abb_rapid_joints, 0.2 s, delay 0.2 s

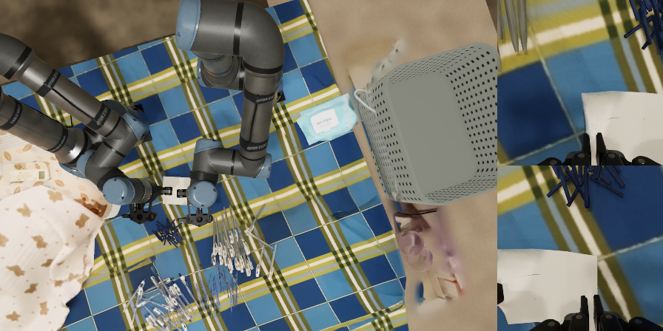R joints -53 -60 -157 -44 97 55, 257 -186 58, 6 19 -98, -31 -93 -20, 9. L joints -114 -93 -132 -44 79 -8, 296 -82 56, -6 -19 -98, -27 -94 20, 8. Camera 333 95 1493, -5 2 -100, 29 96 0
T_ROB_R: MoveAbsJ [-53.4,-59.8,-156.6,-44.0,96.9,55.1], vmax, fine, tool0;
T_ROB_R: g_MoveTo 8.6;
T_ROB_L: MoveAbsJ [-113.5,-92.8,-132.0,-44.0,78.5,-7.9], vmax, fine, tool0;
T_ROB_L: g_MoveTo 8.5;

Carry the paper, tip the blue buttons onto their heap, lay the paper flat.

T_ROB_R: MoveAbsJ [-47.0,-56.4,-159.3,-45.1,95.0,61.3], vmax, fine, tool0;
T_ROB_R: g_MoveTo 0.2;
T_ROB_L: MoveAbsJ [-113.5,-91.7,-135.1,-42.1,79.6,-7.9], vmax, fine, tool0;
T_ROB_L: g_MoveTo 0.2;
